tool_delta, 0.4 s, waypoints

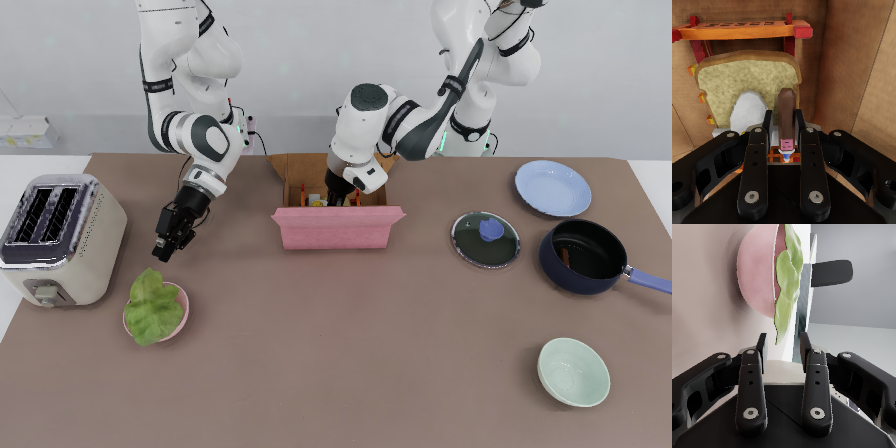R -379 819 497, -37 22 -90, -8 -98 -20, 34. L -1 821 614, -20 98 -4, 2 -4 -100, 25. Camera 900, 1 81 58, 100 -2 0

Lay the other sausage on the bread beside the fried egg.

R500500500500500500501 L500503437502499509499
